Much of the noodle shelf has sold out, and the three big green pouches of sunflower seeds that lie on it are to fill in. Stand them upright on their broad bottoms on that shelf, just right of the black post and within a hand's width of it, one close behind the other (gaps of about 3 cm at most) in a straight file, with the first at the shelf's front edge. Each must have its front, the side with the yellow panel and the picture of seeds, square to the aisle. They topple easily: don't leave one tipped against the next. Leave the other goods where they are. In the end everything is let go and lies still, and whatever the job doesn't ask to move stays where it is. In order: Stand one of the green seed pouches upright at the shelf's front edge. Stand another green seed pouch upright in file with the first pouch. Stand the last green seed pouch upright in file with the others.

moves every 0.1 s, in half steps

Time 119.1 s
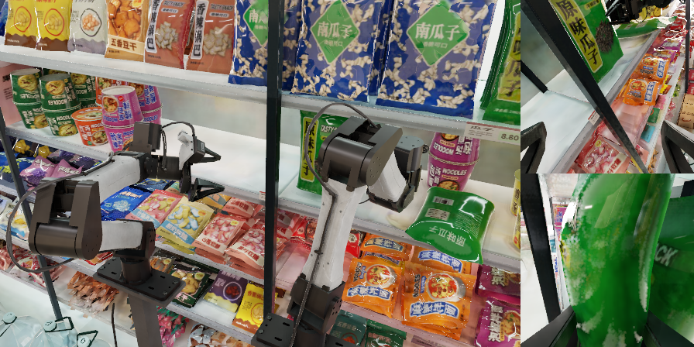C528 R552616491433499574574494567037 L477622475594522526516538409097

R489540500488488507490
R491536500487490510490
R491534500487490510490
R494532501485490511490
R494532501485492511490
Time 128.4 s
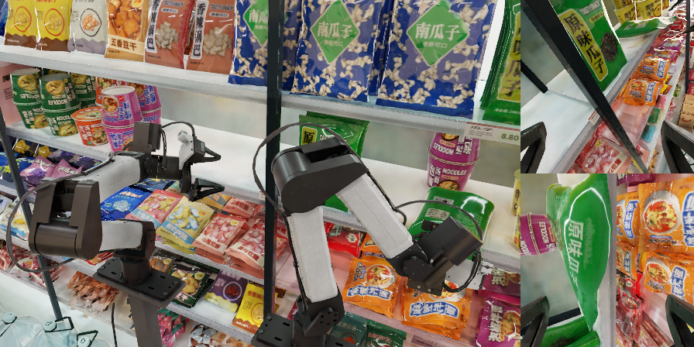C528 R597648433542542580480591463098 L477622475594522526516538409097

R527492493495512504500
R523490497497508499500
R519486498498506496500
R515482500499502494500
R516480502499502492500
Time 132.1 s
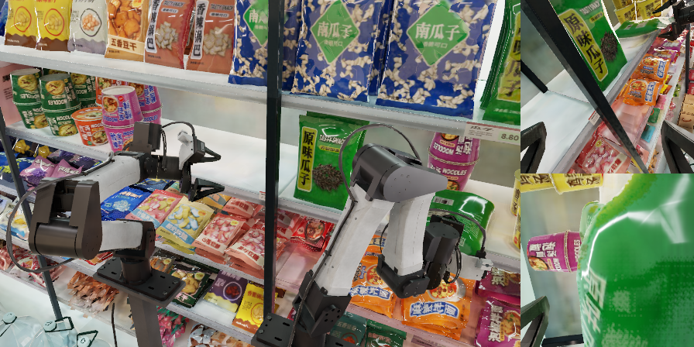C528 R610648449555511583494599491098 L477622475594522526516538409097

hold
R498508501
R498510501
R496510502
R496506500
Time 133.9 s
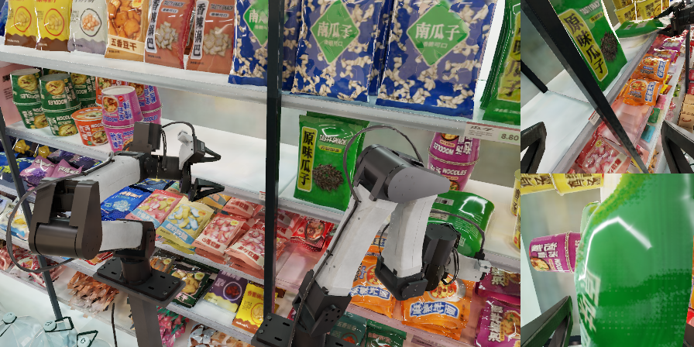C528 R610649449555510583493599492055 L477622475594522526516538409097

R499500498500500500460
R500498500500500500460
R499500498500500500466
R500500500500500500471
R500500500500500500471
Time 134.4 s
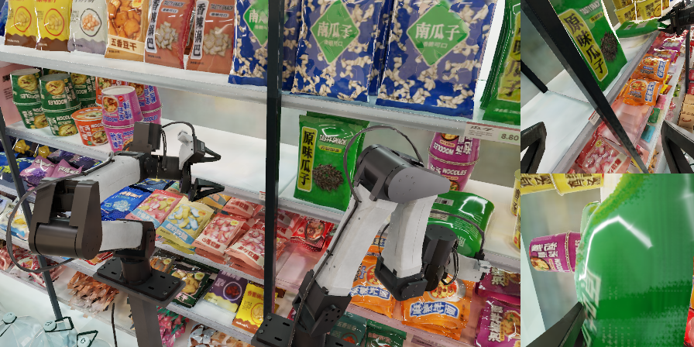C528 R610649449555510583494600493031 L477622475594522526516538409097

R500500500500500500471
hold
R499490498
R499482498
R499464498
R497444497
R498420496
R500398496502500495490
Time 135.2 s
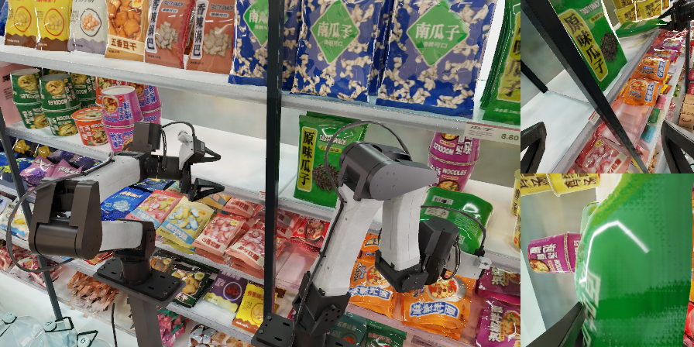C528 R608646448555516582486599490031 L477622475594522526516538409097

R506408498504500489490
R511418500507500482490
R515428504507498477490
R518428505509498474490
R518426505510498474490
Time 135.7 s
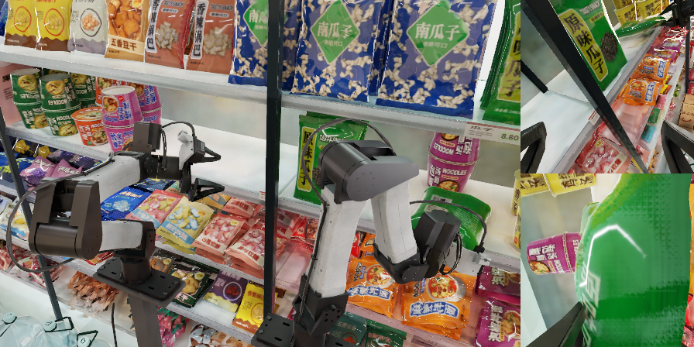C528 R607644448554520582482598488030 L477622475594522526516538409097

R518426505510498474490
R516428506509498474490
R512432508509498476490
R508444508508498479490
R502468506504498485490
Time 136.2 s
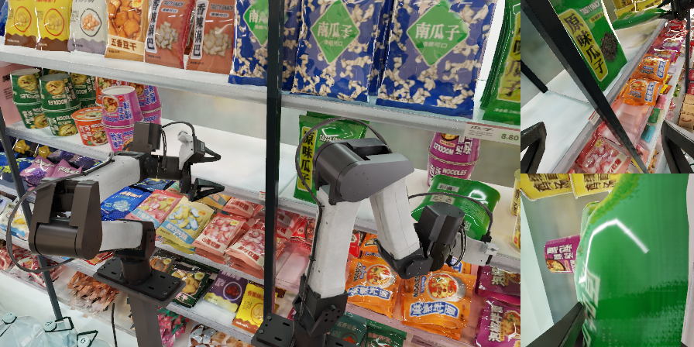C528 R610637448556513582490599491030 L477622475594522526516538409097

R497486503503498492490
R497496503
hold
hold
R499506498
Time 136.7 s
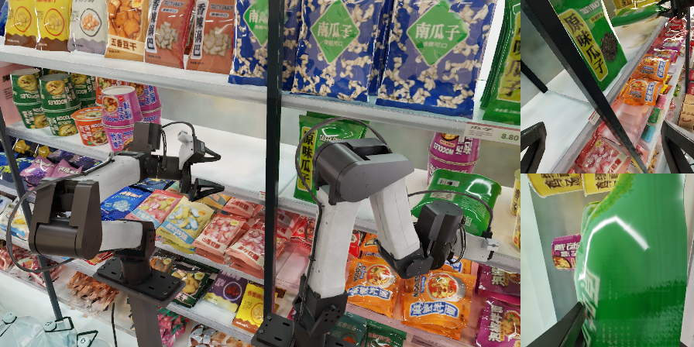C528 R610634448556509582494600493030 L477622475594522526516538409097

R499508498
R499510498
R499510498
R499510498
R499510498
R500508500
R482500495491500508490 L498500501503500501492
R466492493481498512490 L494500502504500500492
R451482487474498516490 L493500505509500500495
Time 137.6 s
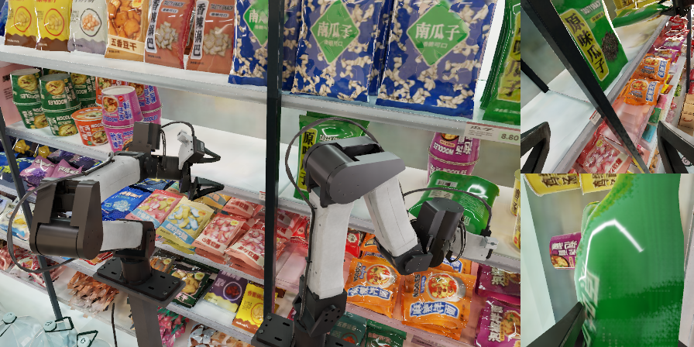C528 R607632447555513582492599489030 L476622476594522527517539410090

R443478485470498517490 L492500506509502500500
R438490483467498523490 L493502503512504502500
R437506481463500529490 L493502503512504502500
R434506474462500532490 L494500501513504501500
R428502470461500530490 L494500501513504501500
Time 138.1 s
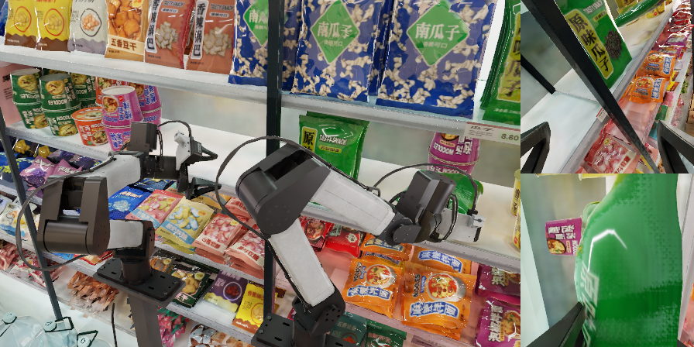C528 R596625444553529580487596474030 L475622477594520528517545412090

R421496464461500530490 L494500501512504502500
R414492459460498528490 L494502502512504502500
R428500466467498525490 L496502500507502501500
R425504463467498525490 L497500499507502501500
R419504459466498528490 L497500499509504500500
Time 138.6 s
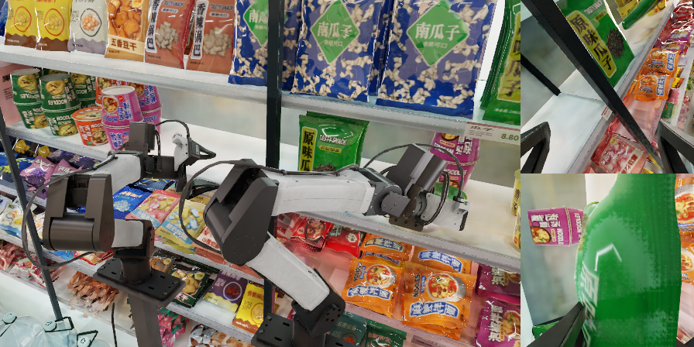C528 R585620439549547573479588457030 L474622478594519529516549415090

R419498459468498527490 L497500499507504501500
R411488456469496524490 L499502498507504501500
R406490454468494522490 L501502497507504501500
R398496451465494526490 L500500496507504501500
R388504459465488530490 L504502494507506501500
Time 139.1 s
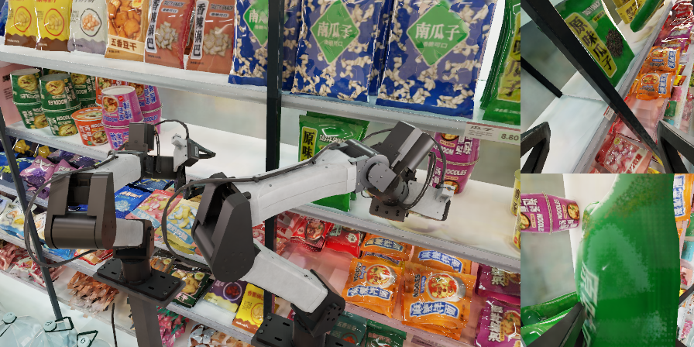C528 R572615433543562566473578444030 L473622478594519528515553417090

R382512469465486535490 L507502491505506502500
R389518474467484534490 L507504491503506503500
R390520487470484537490 L510504489503508501500
R395518493473486538490 L514506487501510502500
R402514499477488536490 L514506487501510502500
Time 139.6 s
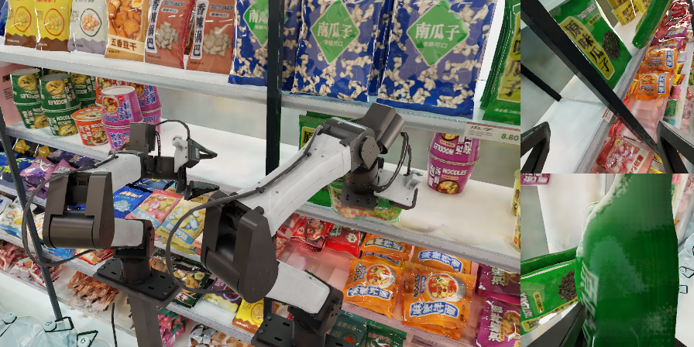C528 R552614436522574563476567430030 L474622477595519526512555417090

R406512504477488536490 L525508476502514506500
R410510504476490535490 L534510468503518507500
R412510508475490533490 L542512460501522508500
R413510510474492531490 L538514462502520510500
R415512511473494529490 L534516463504518509500
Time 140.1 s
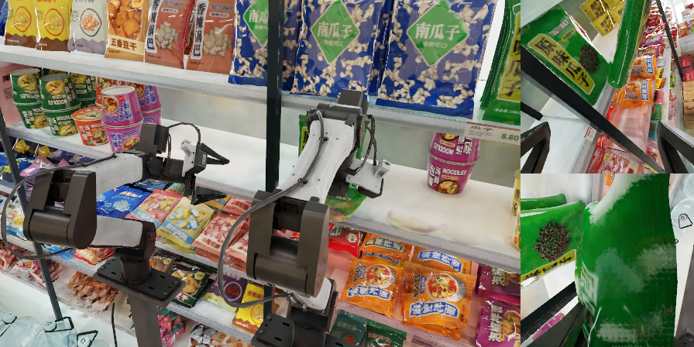C528 R535614444499581558479557421030 L482623470597522511497556417090

R422510510474496526490 L531516467505516511500
R445506500478500520490 L524514474504510509500
R457506497480502515490 L512510488503502507500
R464506498481504512490 L504508500
R465506500482500510490 L499506503
